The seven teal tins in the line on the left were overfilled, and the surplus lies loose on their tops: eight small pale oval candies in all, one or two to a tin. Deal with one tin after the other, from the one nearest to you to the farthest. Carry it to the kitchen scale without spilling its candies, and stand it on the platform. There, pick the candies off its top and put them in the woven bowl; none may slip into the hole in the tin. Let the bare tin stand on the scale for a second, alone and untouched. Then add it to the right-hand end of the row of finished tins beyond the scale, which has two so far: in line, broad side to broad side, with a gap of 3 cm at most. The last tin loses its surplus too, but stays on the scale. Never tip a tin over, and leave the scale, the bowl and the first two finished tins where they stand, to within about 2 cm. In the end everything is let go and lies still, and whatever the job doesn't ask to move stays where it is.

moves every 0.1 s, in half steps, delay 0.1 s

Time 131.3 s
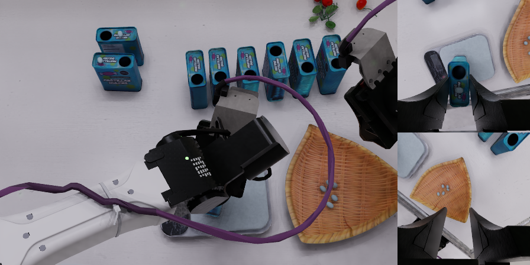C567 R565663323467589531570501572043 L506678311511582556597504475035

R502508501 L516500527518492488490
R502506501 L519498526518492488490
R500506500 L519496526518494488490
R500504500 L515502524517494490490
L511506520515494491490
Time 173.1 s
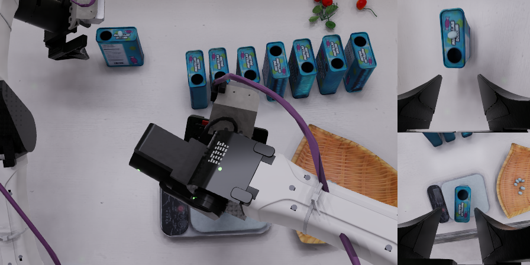C567 R507669310512578562597503476061 L442690384562577513500516401069

R512514512506504487500 L503486503
R511514509504504486500 L503494499
R508514506502502490500 L502502495
R508508501501502494500 L502502495
R505498498 L502502496
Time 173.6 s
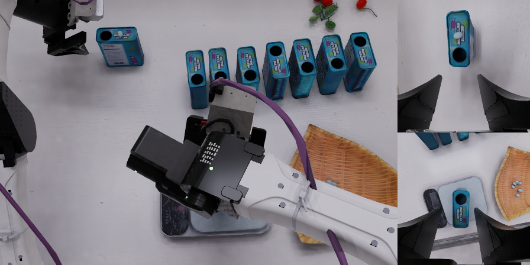C567 R508672312517576563597499475061 L442688385563577515500519402069

R505494498 L501502498
R503496497
R501496498 L500504500
R499496497 L498510499
R498496499 L498512499
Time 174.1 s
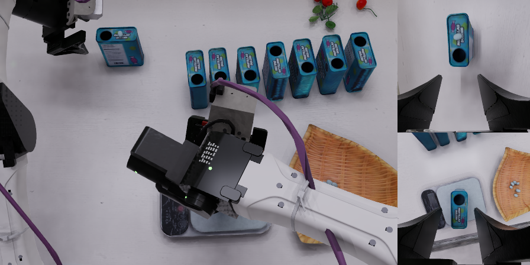C567 R509672312519575563597498474061 L442687385563576515500519402069

R498496499 L498512499
R498496499 L501512498
R498496499 L501510498
R498496499 L501510498
R498496499 L500510500
R498496499 L500510500
R498496499 L500508500
R498496499
R498496499
R498496499
